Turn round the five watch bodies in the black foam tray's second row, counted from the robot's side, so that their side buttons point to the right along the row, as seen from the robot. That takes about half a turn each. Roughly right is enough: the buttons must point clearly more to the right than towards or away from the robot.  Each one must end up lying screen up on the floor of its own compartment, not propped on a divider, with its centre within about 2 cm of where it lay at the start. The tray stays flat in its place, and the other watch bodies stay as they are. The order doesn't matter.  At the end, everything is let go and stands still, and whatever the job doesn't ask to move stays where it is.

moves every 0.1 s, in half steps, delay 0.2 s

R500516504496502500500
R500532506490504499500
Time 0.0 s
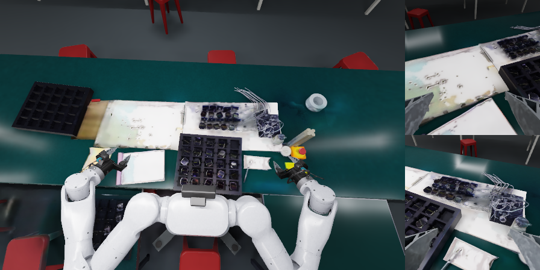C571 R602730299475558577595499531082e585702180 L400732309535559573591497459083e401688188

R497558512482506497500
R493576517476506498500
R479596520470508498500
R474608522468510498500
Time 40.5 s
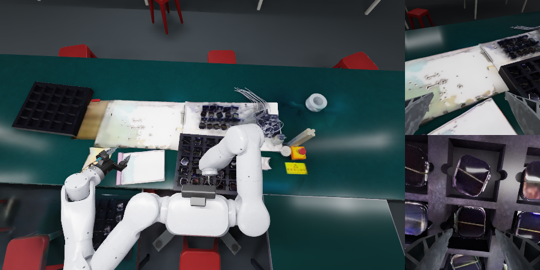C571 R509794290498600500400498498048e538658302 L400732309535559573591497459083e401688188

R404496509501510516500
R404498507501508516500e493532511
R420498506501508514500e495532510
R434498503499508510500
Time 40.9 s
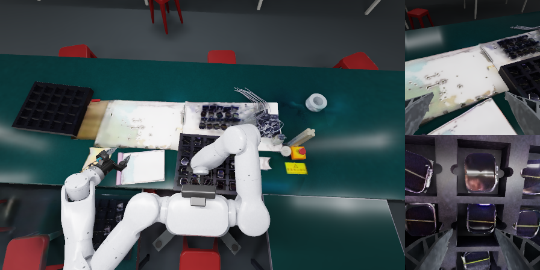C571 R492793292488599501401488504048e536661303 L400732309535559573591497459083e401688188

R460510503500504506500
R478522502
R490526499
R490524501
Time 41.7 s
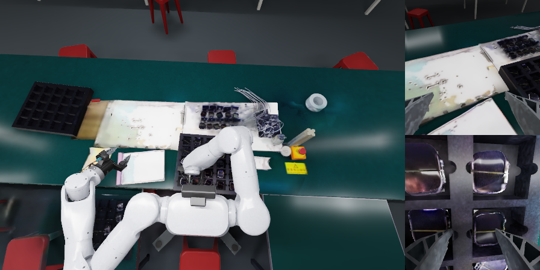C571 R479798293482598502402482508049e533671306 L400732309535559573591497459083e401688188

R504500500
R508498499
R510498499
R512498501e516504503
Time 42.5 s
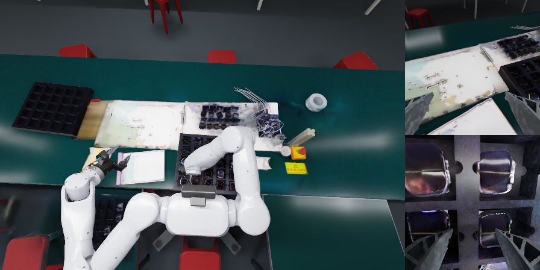C571 R480799292482598502402482508049e536673307 L400732309535559573591497459083e401688188

R506470502500500494500
R512464501499500490500
R526476502499498486494
R542494501499498484494
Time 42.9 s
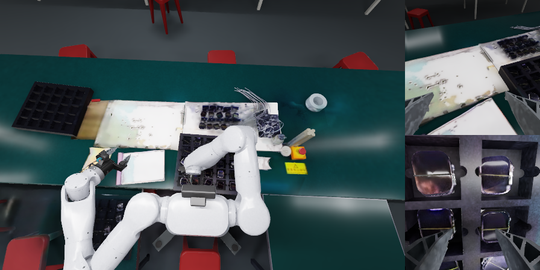C571 R482794292485599501401485509049e537670306 L400732309535559573591497459083e401688188

R548502500501500482500
R552504498499500482500
R530502500499500488500
R512500501
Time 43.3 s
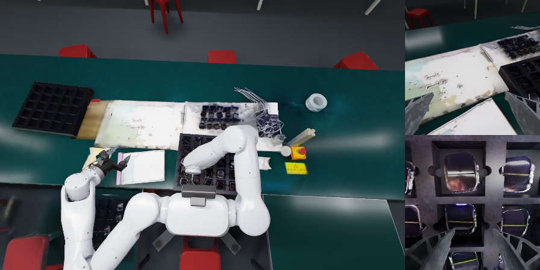C571 R489793292496600500400496508044e536667305 L400732309535559573591497459083e401688188

hold
hold
hold
hold
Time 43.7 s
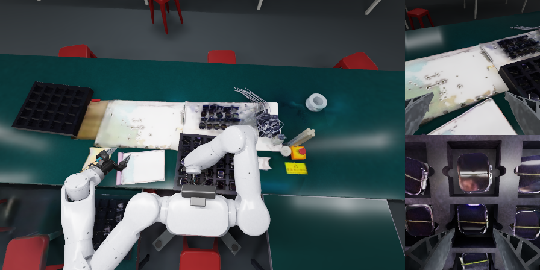C571 R492793291500600499400500508044e536666305 L400732309535559573591497459083e401688188

hold
R502510498500502500500
R502518494
R503526492
R502526496
R502522498
R500518498
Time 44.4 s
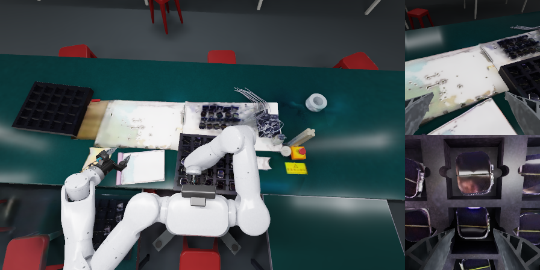C571 R492796291500600500400500509044e535668306 L400732309535559573591497459083e401688188

R500512498e508518505
R502508500e512516505
R500504498500502502495
R500504498500502500495
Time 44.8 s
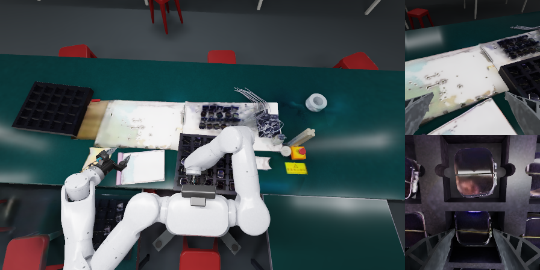C571 R492799291500600500400500509043e535671306 L400732309535559573591497459083e401688188

R500504498500508500500
R500504498500512500500
R500502498500530500500
R500500500500500500500
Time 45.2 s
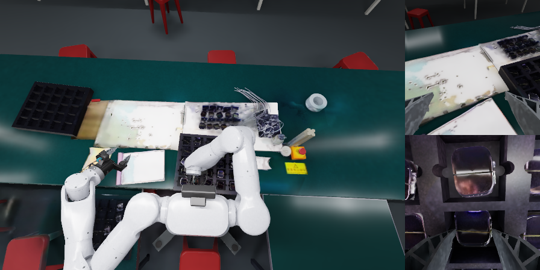C571 R492799291500600500401500512041e536673307 L400732309535559573591497459083e401688188

R500500500500500500500
R502498500500508500500
hold
hold
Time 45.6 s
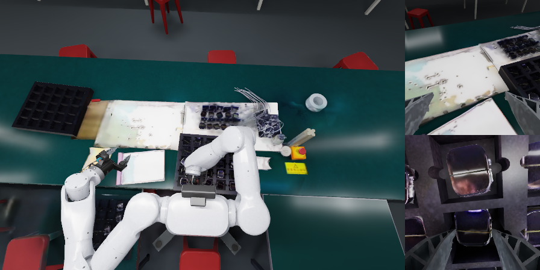C571 R493799291501600501402501520041e537673307 L400732309535559573591497459083e401688188

R496502496500516500500
R494504494498532502500
R494504498498544502500
R496502502500552502500
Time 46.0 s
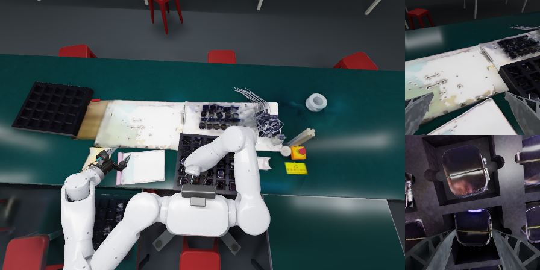C571 R492799291501600501404501529041e538675307 L400732309535559573591497459083e401688188

R496502502500554502500
R496502502500554502500
R496504502500540502504
R498506502498524502500
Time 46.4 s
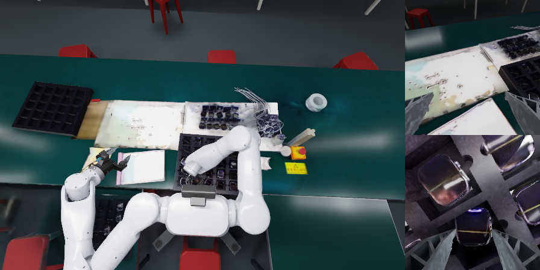C571 R492799291501600500421500561041e545681308 L400732309535559573591497459083e401688188

R500506502500518502500
R500506504500516500500
R500504498498508500494e498500500
R500502500500504500494e494492500
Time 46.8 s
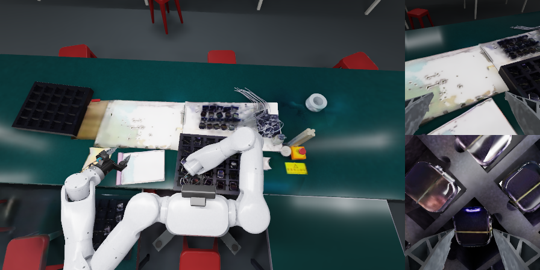C571 R492800292500600500434500575044e549686309 L400732309535559573591497459083e401688188

hold
hold
hold
R502500502500498500490
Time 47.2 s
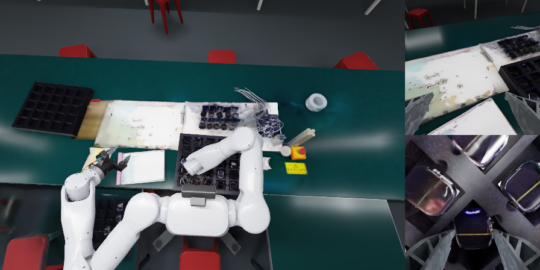C571 R492800291500600500436500577042e549686309 L400732309535559573591497459083e401688188

hold
hold
hold
hold
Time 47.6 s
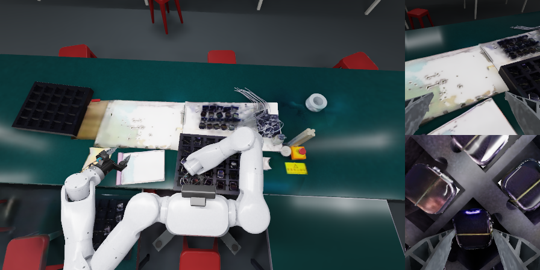C571 R492800292500600500435500576042e549685309 L400732309535559573591497459083e401688188

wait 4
R500494500
R500488500
R498470500500504500490
R498456500
R496454504502522502490e514466497
R498460504502538502490e522482496
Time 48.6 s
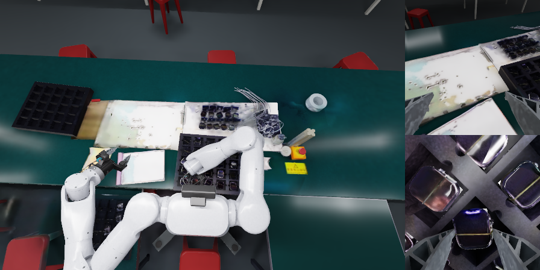C571 R492797291501600499436501577042e550683309 L400732309535559573591497459083e401688188

R498474506502564500490
R498488502500586500490
R499500492496594504490
R502498500500602500490
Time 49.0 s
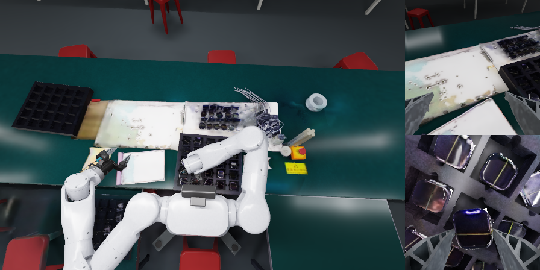C571 R492790292501600501467499594042e555683308 L400732309535559573591497459083e401688188

R506500500500612498490
R510500499500620496490e486472503
R514500503500624494490e486472503
R519498509501618492490e496488500
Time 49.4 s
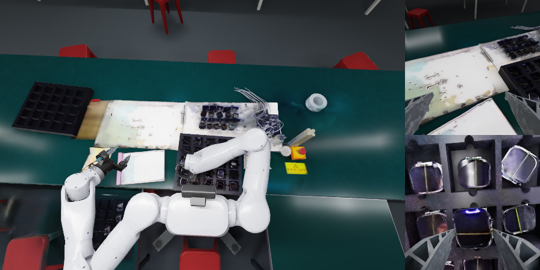C571 R490790291497600499525502597042e560689307 L400732309535559573591497459083e401688188

R510498505502602494490
R502500498500594500490
R498500496498592502490
R500500494498592500490
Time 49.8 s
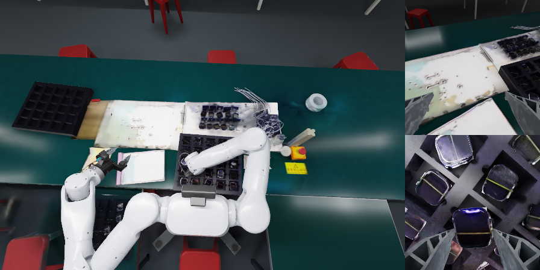C571 R492790292500600501588499547042e559688307 L400732309535559573591497459083e401688188

R498502496498578500490e533572484
R498506494498560502490e533576480
R499506490494534502490
R499502492496510500490
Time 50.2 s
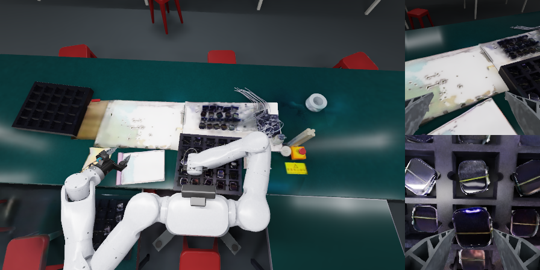C571 R492790293501600502599499489042e563697306 L400732309535559573591497459083e401688188

hold
hold
hold
hold
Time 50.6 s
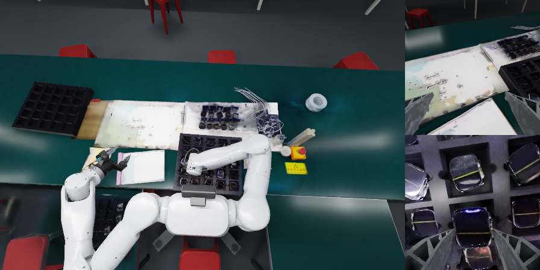C571 R492791292500600500598500479042e565702304 L400732309535559573591497459083e401688188

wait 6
R502510498
R502520496500498502490
R502532496
R504536496e503538488
R502528498e505538488
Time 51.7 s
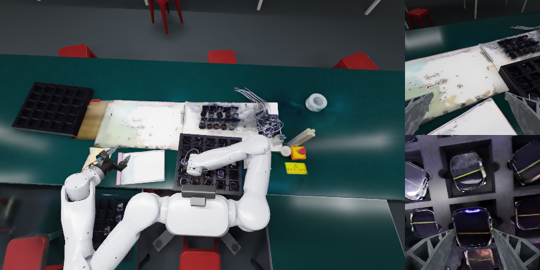C571 R492793292499600500598501480042e565703304 L400732309535559573591497459083e401688188

R502520494
R500512498498500500507
R500508498
R502504498500500500514
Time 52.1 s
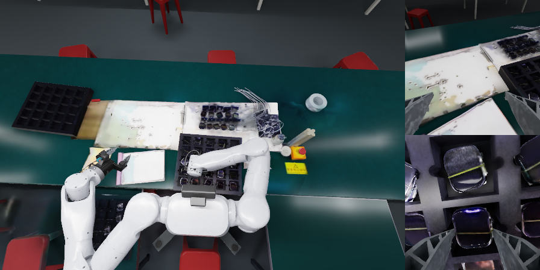C571 R492798291500600500598500480042e566708302 L400732309535559573591497459083e401688188

hold
R502502500500500500496
hold
hold
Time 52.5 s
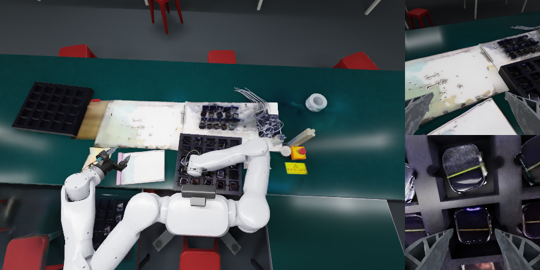C571 R492798291500600500598500480047e566709302 L400732309535559573591497459083e401688188

hold
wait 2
R500492498
R500486500
R498476502500500500506
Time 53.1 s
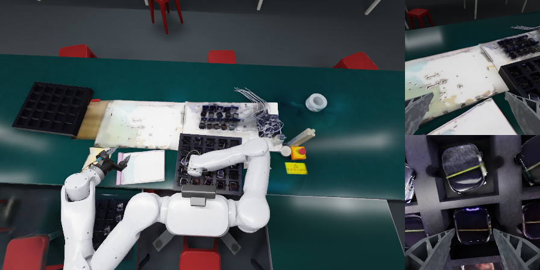C571 R492798291500600500598500480043e566709302 L400732309535559573591497459083e401688188

R498470504502500500506
R480476505499494484500
R462484507496486468500
R439486510498480466500
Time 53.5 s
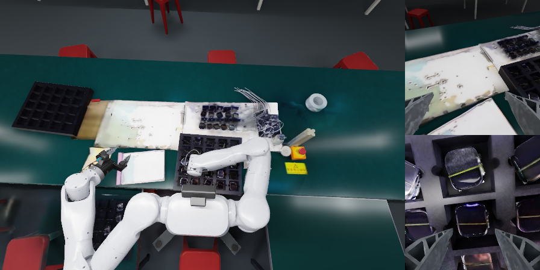C571 R492795291503600499598497480048e563707303 L400732309535559573591497459083e401688188

R439486510498480466500
R462500505499488480500
R486516501
R512524497
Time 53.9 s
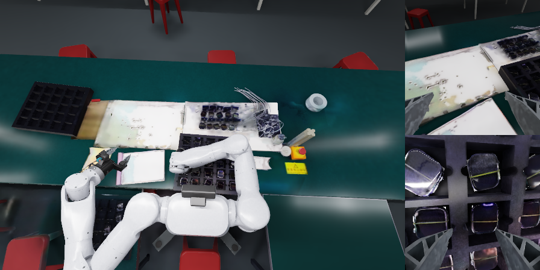C571 R485793292526596497596474491048e543706306 L400732309535559573591497459083e401688188

R516520497
R512518499
R506518498
R500510500
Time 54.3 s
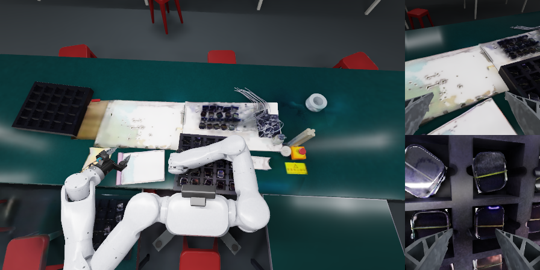C571 R485797292527596498596473492048e541707306 L400732309535559573591497459083e401688188

R498504500
R494500500
R490498501
R488498501
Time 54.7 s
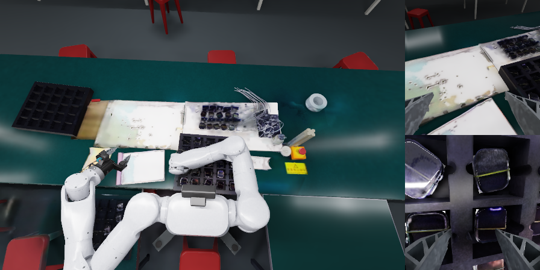C571 R486798292528596497596472492049e540708305 L400732309535559573591497459083e401688188

R488496501
R488494499
R490494499
R492488501
